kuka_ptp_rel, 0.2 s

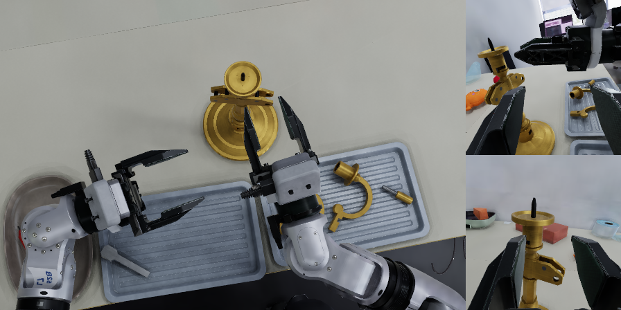R joints -30 -19 40 -28 17 21 -50, 335 -26 180, 98 13 16, 12 -99 5, 38. L joints -34 52 -25 13 -56 -22 -66, 278 79 160, 15 -99 9, -97 -16 -18, 54. Camera 142 50 822, 22 -4 -97, -19 -98 0

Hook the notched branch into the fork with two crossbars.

R: PTP_REL {A1 1.36, A2 -4.16, A3 -4.49, A4 -6.28, A5 6.24, A6 6.41, A7 1.69}
R: GRIP(35.6)
L: PTP_REL {A1 0.17, A2 -1.88, A3 -0.96, A4 -1.27, A5 2.01, A6 -2.89, A7 -0.68}
L: GRIP(55.5)
